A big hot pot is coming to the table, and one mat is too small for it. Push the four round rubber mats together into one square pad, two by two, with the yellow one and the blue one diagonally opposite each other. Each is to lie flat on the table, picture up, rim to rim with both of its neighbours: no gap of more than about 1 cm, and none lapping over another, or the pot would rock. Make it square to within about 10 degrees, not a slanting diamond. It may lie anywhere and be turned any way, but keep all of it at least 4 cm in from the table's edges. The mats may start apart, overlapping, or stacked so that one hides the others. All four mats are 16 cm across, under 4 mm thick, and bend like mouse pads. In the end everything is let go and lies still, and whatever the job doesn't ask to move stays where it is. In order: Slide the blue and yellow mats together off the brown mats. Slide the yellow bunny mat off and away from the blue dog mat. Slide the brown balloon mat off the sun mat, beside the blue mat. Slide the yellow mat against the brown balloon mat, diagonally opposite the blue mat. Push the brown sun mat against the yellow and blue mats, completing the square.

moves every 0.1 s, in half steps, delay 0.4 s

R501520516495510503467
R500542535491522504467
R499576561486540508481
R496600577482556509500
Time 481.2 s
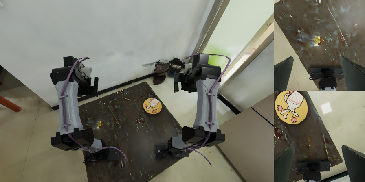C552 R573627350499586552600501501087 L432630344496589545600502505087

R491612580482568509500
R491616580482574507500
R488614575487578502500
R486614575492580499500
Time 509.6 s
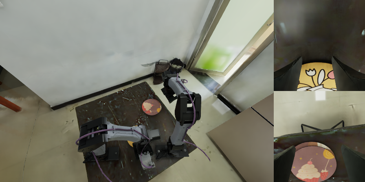C552 R569680371541590515535499406085 L512701280509593464404499473055

L502496500
hold
hold
hold
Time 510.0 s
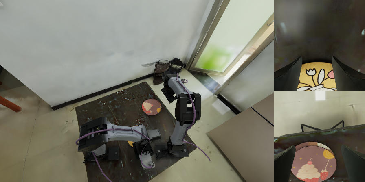C552 R569680371541590515535499406085 L512701280509593464404498473055

hold
L502504500
L504508501
L502508498
L502510498
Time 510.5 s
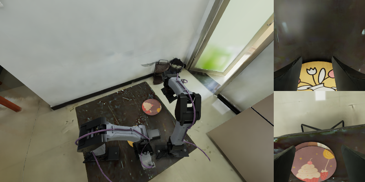C552 R569680371541590515535499406085 L513700280510593464404499473055

L502510500
L500510500
L500510500
L500510500
L498510500
L498508498
L498506498
hold
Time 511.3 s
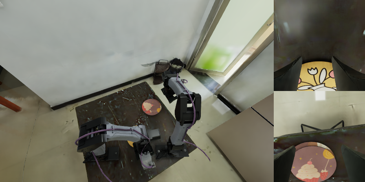C552 R569680371541590514535499406085 L513700280510593464404500473055

hold
hold
hold
L497500504498498502500
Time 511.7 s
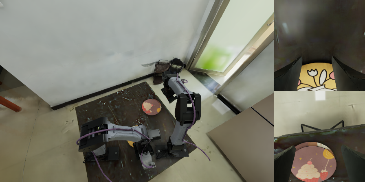C552 R569680371541590514535499406085 L513701280509593464404499473055

L497500507
L498500512500496500500
L499500518500492500500
L496498522500492500500
L496498524500490500500
L496498524500490500500
L495498528502490500500
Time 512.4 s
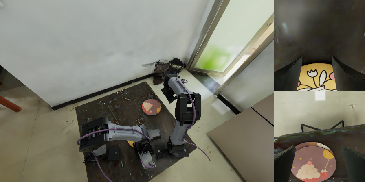C552 R569680371541590514535499406085 L513702280509593464404499472055

L492500531502492500500
L490500533504494501500
L477500536504512501500
L462502538504530501500
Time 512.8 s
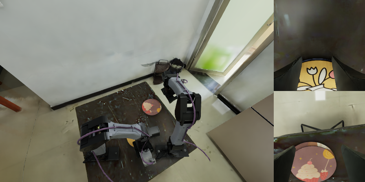C552 R569680371541590514535499406085 L513702283511592463406498467055

L462502552506532501509
L466502561506528499509
L481502570508514500515
L491500578510502500510
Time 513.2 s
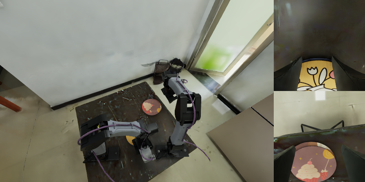C552 R569680371541590514535499406085 L511701286512592462406498466055

L493500580510496500514
L487500581510496502509
L481502580510498502510
L477502577509502504505
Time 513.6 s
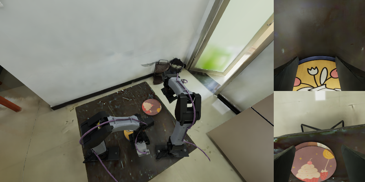C552 R569680371541590514535499406085 L507701294510591459404498473070

L478502575509498504500
L480502574509494506500
L481502570509490508500
L481502568509488508500
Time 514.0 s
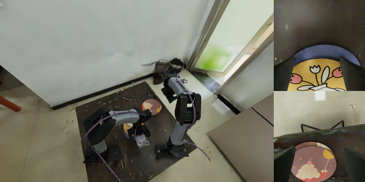C552 R569680371541590514535499406085 L507701304513591460405500468084

L481502559509490508500
L480502551506490509500
L482502539506494509500
L484504534507496507500
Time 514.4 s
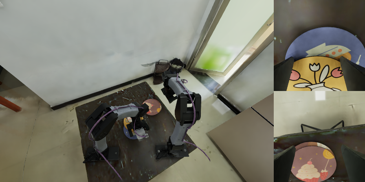C552 R569680371541590514535499406085 L505701313516591461407500463086

L483504527507496507500
L483504523507498507500
L484504521507498507500
L484504521507500507500
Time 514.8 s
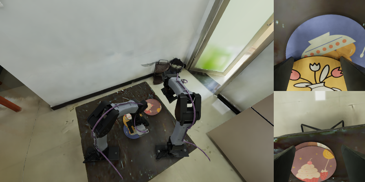C552 R569680371541590514535499406085 L505701318517591462409499459086

L484502521507500507500
L484504519507500507500
L487502516507500507500
L488502512505500507500
L490502508503500505500
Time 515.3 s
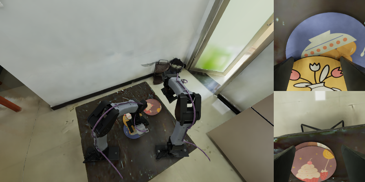C552 R569680371541590514535499406085 L505701319517591462409500458086

L493502505
L494502501
L494502499
L496502499
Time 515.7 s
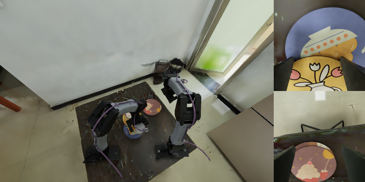C552 R569680371541590514535499406085 L504701321516592464409499458086

L496502499
L496502499
hold
hold
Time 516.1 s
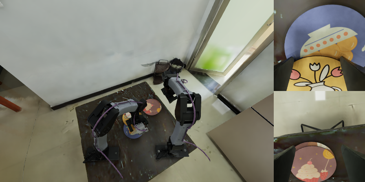C552 R569680371541590514535499406085 L504701321516592464409499458086

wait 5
L497500504500498500500
L494498511502494498500
L490498521502490498500
L489498528502488500500
L485500538502486500500
L486500542502484500500
L483500550504482501500
L480500553504480503500
L478500553503482505500
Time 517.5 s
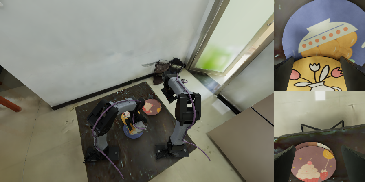C552 R569680371541590514535499406085 L502701324518592464411499454086

L476502550503482507500
L485498538501486504500
L492498531502492502500
L501498516498494498500
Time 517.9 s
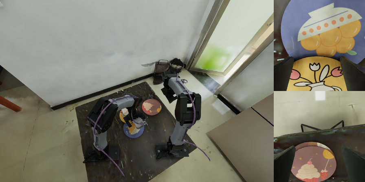C552 R569680371541590514535499406085 L498701330520591465416498446086

L506498511
L509498506
L514498501
L517498497
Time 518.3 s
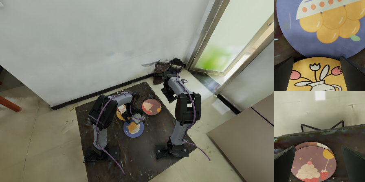C552 R569680371541590514535499406085 L494702337519593467421495439086

L517498497
L517498497
L517498497
L514500499
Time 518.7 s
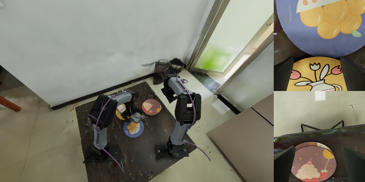C552 R569680371541590514535499406085 L493702338519593468422494438086

L513500498
L513500498
L513500498
L511500496
L509498496
L507498497
L505500497
L504498499
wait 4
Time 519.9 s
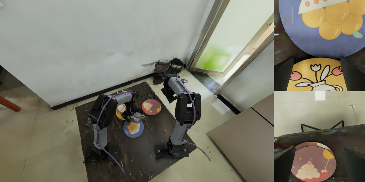C552 R569680371541590514535499406085 L493702338520592467422495438086

L500502512504496499500
L499504526507494495500
L491504525505492495500
L483502525505492497500
L476504528504490499500
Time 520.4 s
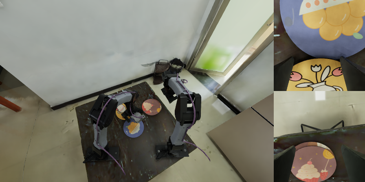C552 R569680371541590514535499406085 L494702338521592467422495438086

L470504531506492501500
L465506536507486503500
L463504532505480505500
L462504540503466507500
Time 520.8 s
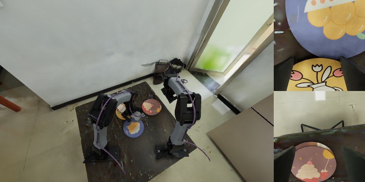C552 R569680371541590514535499406085 L494702340525591467424497435086

L462504548502454509500
L458504559500444508500
L456504563500440508500
L448504557500450508500
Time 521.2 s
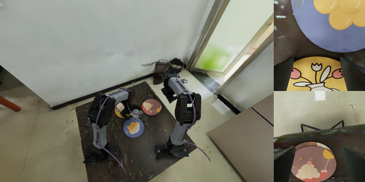C552 R569680371541590514535499406085 L491702344530591471430500429086

L445504545499462508500
L440504540499472508500
L436504537500476508500
L434504534500476508500
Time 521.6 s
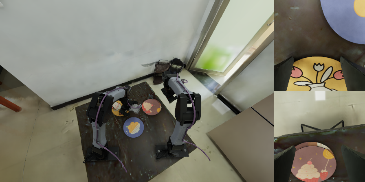C552 R569680371541590514535499406085 L487702353536591480451500413086

L433504532500478510500
L433504532500478510500
L431504530500478510500
L430504527500478510500
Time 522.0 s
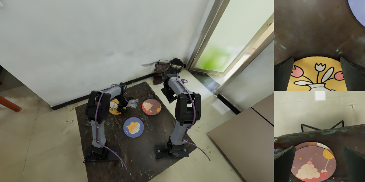C552 R569680371541590514535499406085 L480702359539591485465500406086

L428504527498478510500
L428504525498480510500
L428504523500480510500
L427504519500480510500
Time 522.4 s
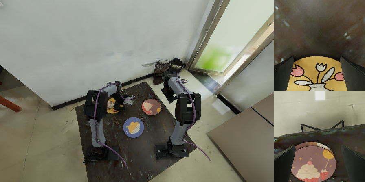C552 R569680371541590514535499406085 L474702363540591489474500403086

L430504517498482510500
L439504513498484510500
L447504510498488510500
L456504506498490510500
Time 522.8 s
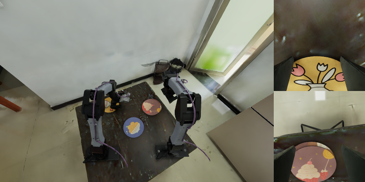C552 R569680371541590514535499406085 L464702368541591494486500401086

L460504505498492510500
L467504502498494510500
L471504501498496510500
L475504501498498510500
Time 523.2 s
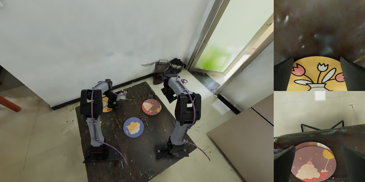C552 R569680371541590514535499406085 L458702370542591497494500400086

L475504501498498510500
L475504501498496510500
L476504499498496510500
L478504498498498510500
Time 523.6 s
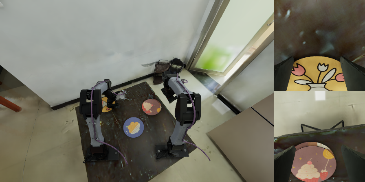C552 R569680371541590514535499406085 L457702371542591498495500400086

L482502499499498508500
L488502498
L494502497
L499502496
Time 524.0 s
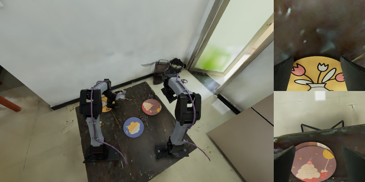C552 R569680371541590514535499406085 L456702371541591498496500400086

L501502496
L501502496
L501502496
L501502496
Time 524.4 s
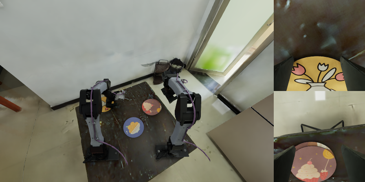C552 R569680371541590514535499406085 L454703371538592498496500400086

hold
L501502496
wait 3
R491520482500512498469 L509486504503500494500
R481542462500522498469 L519470510508500487500
R477564441503534494481 L524452523515500485500
R473568438508542491500 L531432538522500480500
R477552473511534498500 L536408558530502479500
R481538513511524504500 L539384576541504477500
R483528535510514510500 L490378555525462488500
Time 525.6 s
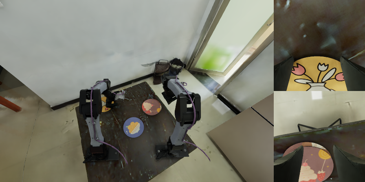C552 R568685365542590509530495405055 L454703371539592498497499400086

R480534533502508513500 L441380521504418501500
R480536531498504512500 L407390499489382506500
R479530535500502512500 L394404488486366512500
R485516534504502509500 L398420481486358512500
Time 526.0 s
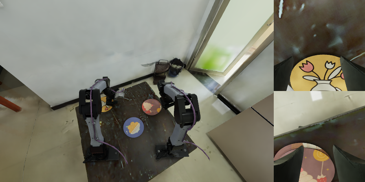C552 R564692360544589505517497402054 L455699375542591502498504400086

R488508530505502507500 L403428476488354512500
R493506525505502505500 L409432475494350511500
R495504526 L413436475500348512500
R496506524 L417440474506346511500
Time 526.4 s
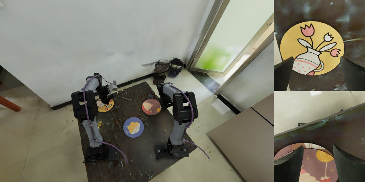C552 R562697361540592503515496401054 L441689373533593513546496411086

R498506522 L419450475510346512500
R499506518 L419462475514346513500
R500502510 L419470477520346514500
R501500506 L436474484522374514500
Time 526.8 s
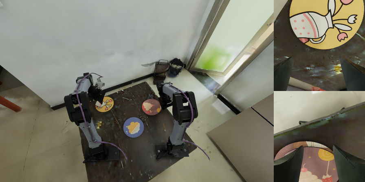C552 R561697362538592503515497401054 L422685366509598517597495478086

R501500504 L453474491522402514500
L477468504520442512500
L492464511519470510500
L497460516517488507500
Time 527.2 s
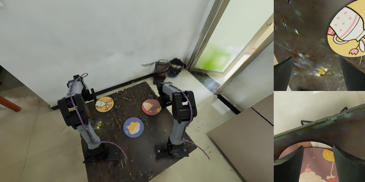C552 R560698364537593504515498401054 L409685360490598516589501545086

L499458516517496507500
L499458516517500507500
L499458516515502507500
L500464512513502507500
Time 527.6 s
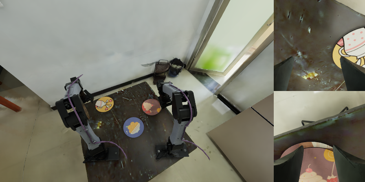C552 R560698365537593504515499401054 L404687357480597511563504577086

L502480509507502503500
L503492507
hold
hold
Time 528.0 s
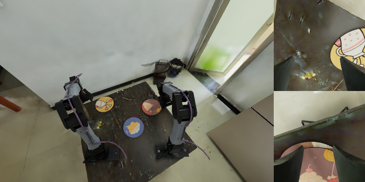C552 R560698365537593505515499401054 L403684358478596514561502579086

hold
R499506504
R499514506
R499518506
R499516504
R500512502
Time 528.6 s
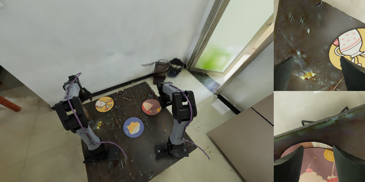C552 R560698365537593505515499401054 L403682359476596517561501579086

R500510502
R500504500
hold
hold
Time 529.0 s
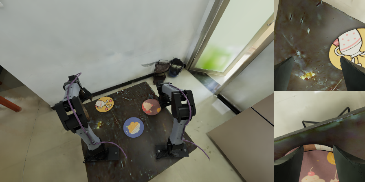C552 R560701366537593505515499401054 L403682359476596517561501579086

hold
R496500499
R492500499498498500500
R486500499500496500500
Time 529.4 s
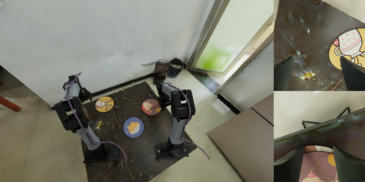C552 R560702366537593505515499401054 L403682359476596517561501579086

R482500497498494500500
R478500496498492500500
R472500495498490500500
R469500494498490500500
R469500494498490500500
R467500492498494500500
R464502487498500500500
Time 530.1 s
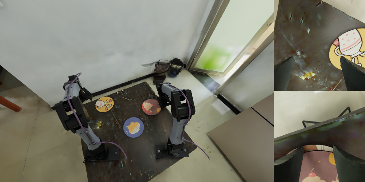C552 R560702367537593505515499401054 L403682359476596517561501579086

R456502484498510500504
R449502478498520500500
R441502481498522500512
R436502484500522500510
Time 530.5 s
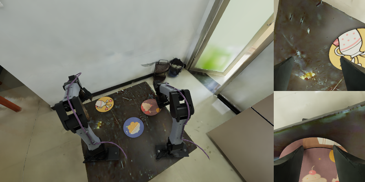C552 R555701367537593507519500402054 L403682359476596517561501579086

R432502493502514500515
R431500497502506500509
R431500499500500500514
R431500497498496502510
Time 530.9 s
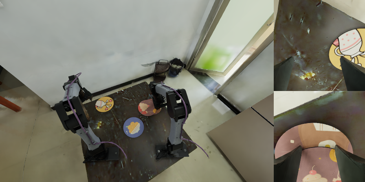C552 R549701365538592504512499401061 L403681359476596517561501579086

R434502496498494502507
R436502494498494502500
R440502493496492499500
R442502493494490499500
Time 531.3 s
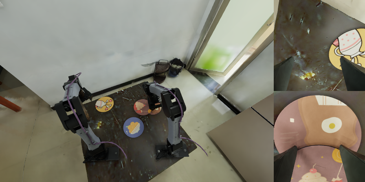C552 R538701366538592504509500400081 L403681359476596518561501579086

R453504491494490499500
R461504491496490499500
R470504488496492499500
R474504487494494499500
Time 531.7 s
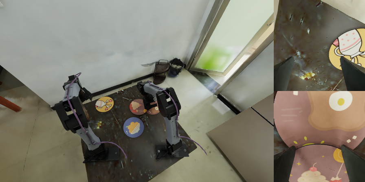C552 R528701367538592505513501401085 L403681359476596518561501579086

R483504485494496499500
R488504486496496499500
R490504486
R491504484496496499500
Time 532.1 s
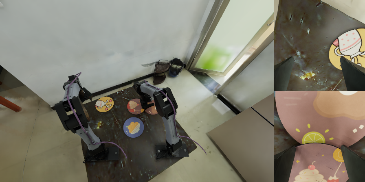C552 R523701368538592507516501401085 L403681359476596518561501579086

R491504484496496499500
R491502484
R494504487
R500504490
R504502491
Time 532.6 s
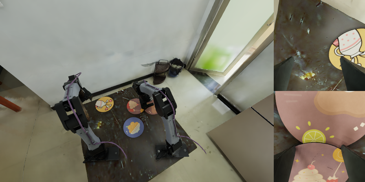C552 R522701368538592507517501401085 L403681359476596518561501579086

R503502493
R503502493
R505502495
R505502495
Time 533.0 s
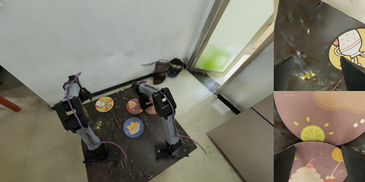C552 R520701367537593507518500402085 L403681359476596518561501579086

R505502495
R505502497
hold
hold
hold
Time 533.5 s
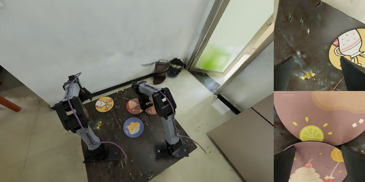C552 R521702367537593506518500402085 L403681359476596518561501579086

R504498503
R506496509
R511496518
R516496525
R512496525
R510498524
R508498524
R506498523
R506498523
R506498523
